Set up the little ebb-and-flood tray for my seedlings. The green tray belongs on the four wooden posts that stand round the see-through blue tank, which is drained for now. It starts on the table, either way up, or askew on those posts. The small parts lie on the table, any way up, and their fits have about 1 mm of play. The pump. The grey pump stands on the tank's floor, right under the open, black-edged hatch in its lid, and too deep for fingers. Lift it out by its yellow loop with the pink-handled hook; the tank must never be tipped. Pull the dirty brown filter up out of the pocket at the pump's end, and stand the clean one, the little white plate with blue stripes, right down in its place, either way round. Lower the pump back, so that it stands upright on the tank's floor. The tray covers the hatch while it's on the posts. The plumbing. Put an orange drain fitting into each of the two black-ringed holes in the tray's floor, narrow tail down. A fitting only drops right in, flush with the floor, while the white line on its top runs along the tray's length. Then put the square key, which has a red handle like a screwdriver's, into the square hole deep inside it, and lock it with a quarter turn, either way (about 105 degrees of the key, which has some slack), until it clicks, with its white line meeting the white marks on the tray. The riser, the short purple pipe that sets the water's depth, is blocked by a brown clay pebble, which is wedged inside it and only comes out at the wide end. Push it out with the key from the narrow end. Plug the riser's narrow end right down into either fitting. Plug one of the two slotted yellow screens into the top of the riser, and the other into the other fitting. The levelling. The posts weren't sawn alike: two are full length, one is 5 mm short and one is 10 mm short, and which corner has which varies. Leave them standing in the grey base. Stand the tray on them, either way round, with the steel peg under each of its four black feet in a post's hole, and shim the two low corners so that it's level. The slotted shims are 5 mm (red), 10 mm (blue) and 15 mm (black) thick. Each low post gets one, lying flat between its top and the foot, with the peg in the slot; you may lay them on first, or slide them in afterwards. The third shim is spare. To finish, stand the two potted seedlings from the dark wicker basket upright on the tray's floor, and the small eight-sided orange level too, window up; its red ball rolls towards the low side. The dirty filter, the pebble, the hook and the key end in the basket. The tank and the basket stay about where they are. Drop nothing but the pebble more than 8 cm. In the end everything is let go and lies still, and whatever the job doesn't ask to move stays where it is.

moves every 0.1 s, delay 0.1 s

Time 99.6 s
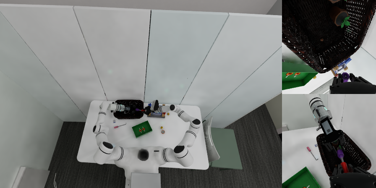C559 R508818392426564521528501596017e597746334 L493823398580557518516450585020e426766331

R518498497
R516498497
R513498497
R508499498
R507499499
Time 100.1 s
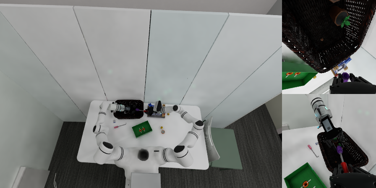C559 R514818391426564522528500596017e601745331 L493822398580557518516450585020e426766331

R507498498
R509499498
R509499498
R508499498
R505499499
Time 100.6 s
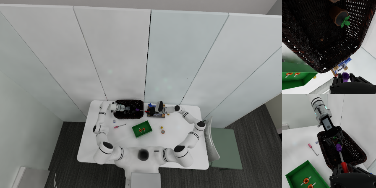C559 R517817390426564522528500596017e603744329 L493822398580557518516450585020e426766331

R503500500
R501499500
hold
hold
R500502501499502499490 L499505486502503504490
R498505503498504497490 L499510471504506508490
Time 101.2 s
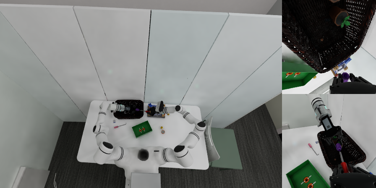C559 R518817390426564522529501596017e604744329 L493822397579558518517450585020e425767330

R497506505499505496490 L497515464504506509490
R487507510499507496490 L497515465504506508490
R478511513498509495490 L497514465504507508490
R470511513499508495490 L498513464503507509490
R468510513500508495490 L498513465503507509490
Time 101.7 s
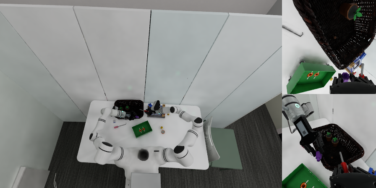C559 R513823394435571528543505590017e597739335 L492828380572568514535447577020e419773317

R468510513500508495490 L497513465503507509490e498510477
R467508514500507495490 L496514465503507509490e499510477
R467508514500508495490 L499513464503508508490
R466510513500508495490 L498513463503508508490
R464509512500507495490 L497513464502508508490
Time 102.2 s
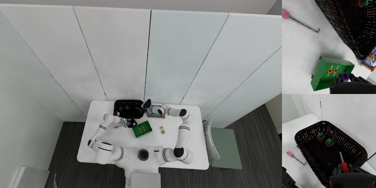C559 R501831401449578536561504579017e574731346 L491834362562578510554448566020e417777307

R464513510500508496490 L498508479501505505490
R466518508500509496490 L498503494
R472516503499506497490 L499501500
R483520498
R496524497
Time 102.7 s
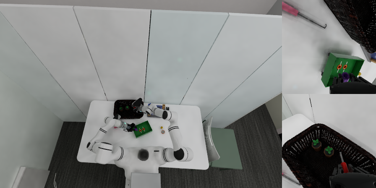C559 R487837408459581542572500570017e549733346 L490837355558581508560450562020e416778303

R501523495
R500517496
R500514499
R501514498
R500512497
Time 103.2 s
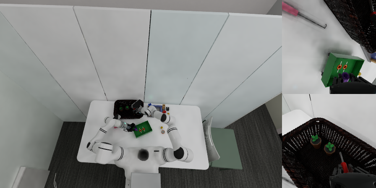C559 R487845408460581542572500569017e548743343 L490837355558581508560450562020e416778303

R500509497
R500508498
R500505499
R500505498
R500506499
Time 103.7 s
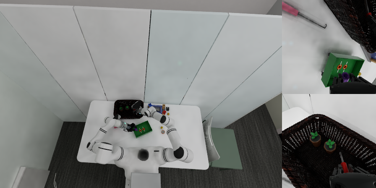C559 R487849407460582541572500569017e547747342 L490837355558581508560450562020e416778303

R500507499
R500506497
R500503497500500500514
R500501499500500499510
R500500501500500499508
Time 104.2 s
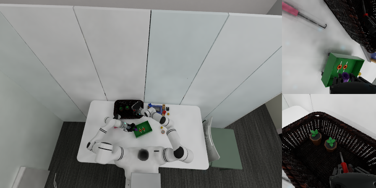C559 R487851407460582541572500569021e547750341 L490837355558581508560450562020e416778303

hold
R499501498
hold
hold
hold
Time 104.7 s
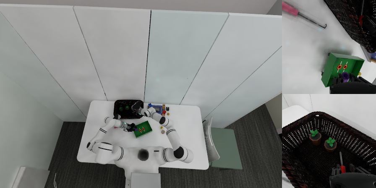C559 R487851407460582541572500569026e546748341 L490837355558581508560450562020e416778303

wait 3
R500487500 L503498502505505499490
R500475500 L507496503511510499490
R500464507 L509495503513511499490
R501463509 L508496503513511499490
R500477506 L507497503513511499490
R500490505 L507497503513511499490
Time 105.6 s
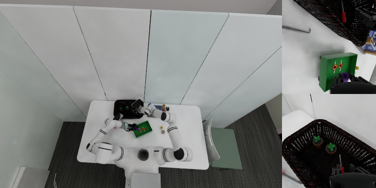C559 R486840406461582541572500569026e547736345 L494835356562577513569438538020e416778301

L508497503513511499490
L508497503513510499490
R500499502 L508498503513510500490
R500499502 L508499503513510500490
L508500503514510500490
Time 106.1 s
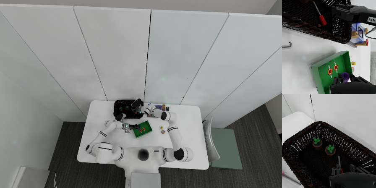C559 R486839407461582541572500569026e548734345 L498834357566573518573432507020e415778298

L509501503514510500490
L509503503514510500490
L508503503514509500490
L508504502513509500490
L509504503513509501490
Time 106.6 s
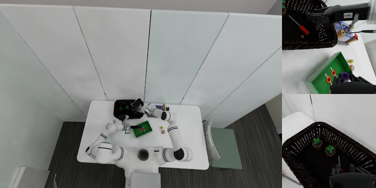C559 R486839407460582541572500569026e548734345 L502835359570567524571435474020e415779294

L509505504514509501490
L509505504515509501490
L508506503514508501490
L509506503514508501490
L509507503514507501490
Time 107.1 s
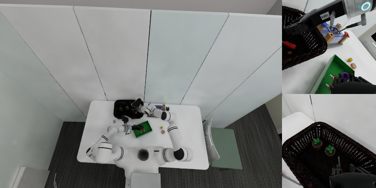C559 R486839407460582541572500569026e548734345 L506838360574561529565448445020e417780292

L509507503514507501490
L505504502508504501490
L503504502503501500490
L502505502502501500490
L502506500501501500490
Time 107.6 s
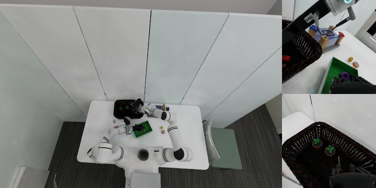C559 R486839407460582541572500569026e548734345 L509842361575558532560459431020e418781291

L502504501502501500490
L503504501502501500490
L503504501502501500490
L503504500
L502501500
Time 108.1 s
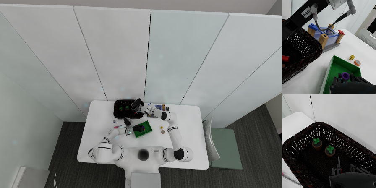C559 R487839407460582541572500569026e548734345 L510845361575557533559463429020e419782291

hold
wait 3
L501503501501501499490
L502507502
L501506503
L501503503
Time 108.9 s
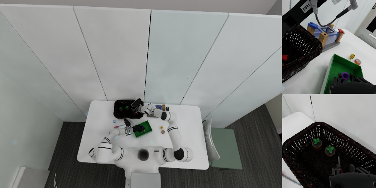C559 R487839407460582541572500569026e548734345 L510847361576556532558462428020e420782291

L498502503
L497501503
L497501503
L499501502
L500501500504500503490
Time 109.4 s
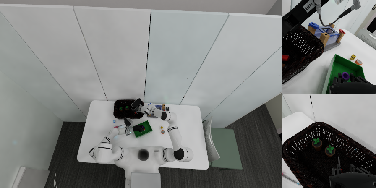C559 R487839407460582541572500569026e548734345 L510847362577556532558462428020e421783291

L500501499507500506490
L501500497509500508490e498499490
L501500498510500509490e502501487
L500501498511500510490
L501502497511499509490
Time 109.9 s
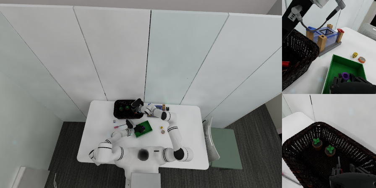C559 R487839407460582541572500569026e548734345 L510848362570559540561480423020e422783287

L504501496510499509490
L503501496510499509490
L503500498506500505490e509501488
Le499499499
L498500501
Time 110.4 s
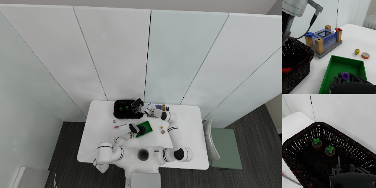C559 R487839407460582541572500569026e548734345 L512848360562560550563499422020e430785276

hold
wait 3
L500502500
L500503500
L500504500
L500504500
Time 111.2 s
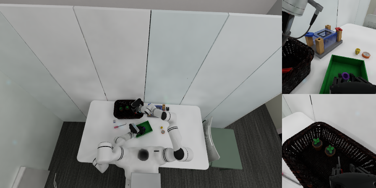C559 R487839407460582541572500569026e548734345 L511849360562560550563500422020e429785276

L500503500500500500514
L500501500500500500509e496499504
L500500500500500500507e496499503
hold
hold
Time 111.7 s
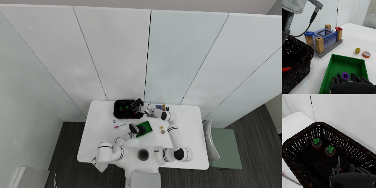C559 R487839407460582541572500569026e548734345 L512849360562560550563500422029e428785277

hold
hold
hold
hold
hold
R513493497500500500508 L498494498
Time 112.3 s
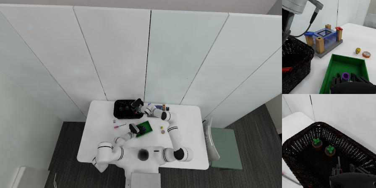C559 R487839407460582541572500569026e548733345 L511849360562560550563500422029e428785277

R527487494501500500508 L495488496
R532480497502500500505 L493486495
R517483501 L493493496
R517484500 L494492496
R525485495 L493489495e489495498
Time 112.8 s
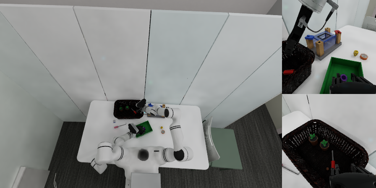C559 R498834403461582541572499569033e552722347 L510844359563560550563500422029e426784275

R532482496501501501500 L492486495e487494498
R519486500 L493493496
R519488499502502501500 L497498498
R526488496502503501500 L498502499
R532486495502503502500
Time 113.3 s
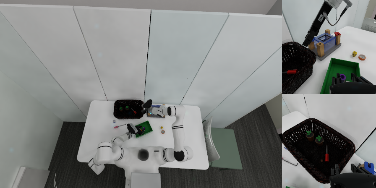C559 R511828400461582543574499568033e556712346 L508840357562560550563500422029e423782274

R517488499502502502500
R521493499503504502500
R527493496504504502500
R536494494504506502500
R520493499503504502500
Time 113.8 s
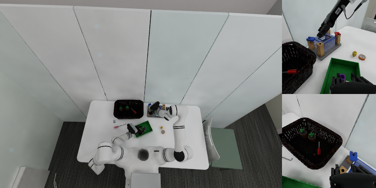C559 R526825397462578549577497563033e558707345 L508840357562560550563500422029e423782274

R522497498503505502500 Le495499504
R529497497504506503500 Le495499504
R539500494503508503500
R523499498503505502500
R524501498503505502500
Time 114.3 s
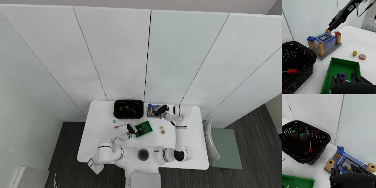C559 R539823395464574557583496556033e564709345 L507840357562560550563500422029e422782275

R529502497505506503500
R540505494504508503500
R524503496503505502500
R524505498504505502500
R529507498505506504500
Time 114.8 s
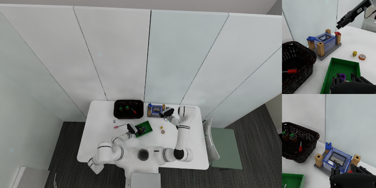C559 R553824393467568566588495548033e574715346 L508840357562560550563500422029e422782275

R538512495504508504500
R524507497503505502500
R522510498504505503500
R527514500506507505500
R534522495506509505500
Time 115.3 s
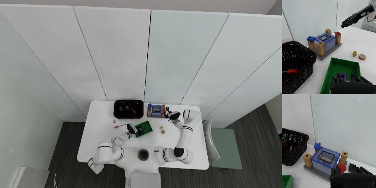C559 R566828393471559575592497538033e584727344 L508840357562560550563500422029e422782275

R519514495503505503500
R513520497502504502500 Le496499504
R512527504504504503500 Le496499504
R514534499503505503500
R507523497501503502500
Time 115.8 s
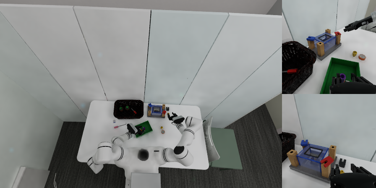C559 R577838393476551583596498529033e591743338 L508840357562560550563500422029e421782276

R501519498
R499518502
R498519500
R498516500
R498513500500500501500
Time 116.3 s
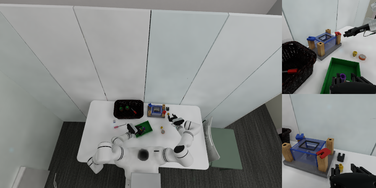C559 R578847394477550583596499527033e591753334 L508840357562560550563500422029e421781276

R499510500
R498509498
R498507500
R498507500
R498507500
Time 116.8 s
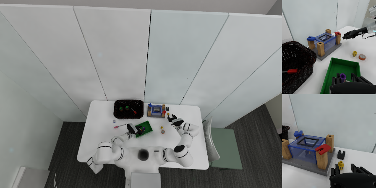C559 R578851395477550584596499527033e591757332 L508840357562560550563500422029e421781276

R498507499
R498505499
R499503499
R499501499
hold
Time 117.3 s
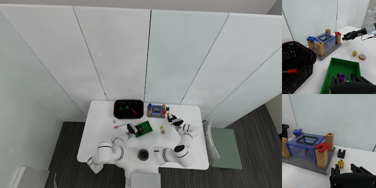C559 R578853395477550583596500527033e590759331 L508840357562560550563500422029e421781276

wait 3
R496505505500501501500
R494509510
R495509509
R497508507
R497507506
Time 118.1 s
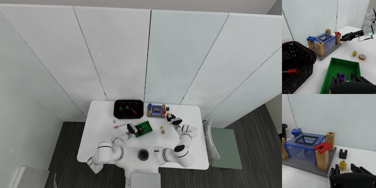C559 R577856398477550584596500527033e588762330 L508840357562560550563500422029e421781276

R497506505
R497506505
R498504504
R498504503
R499504504
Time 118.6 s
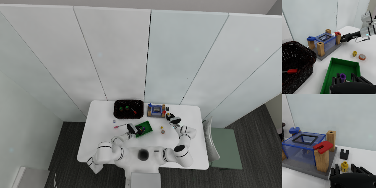C559 R576859401477550584596500526033e587764329 L508840357562560550563500422029e421781276

R499503503
R499502501500500500467
R500501500500501500467
R500500499500501500479
R500500499500500500479
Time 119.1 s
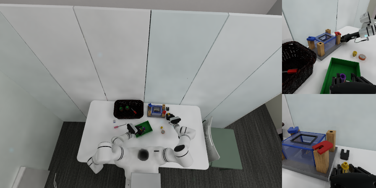C559 R575859402477549584597501526021e586766328 L508840357562560550563500422029e421781276

R500501500500500500479
hold
hold
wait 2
R500486496498500498490
R500471492495500497490
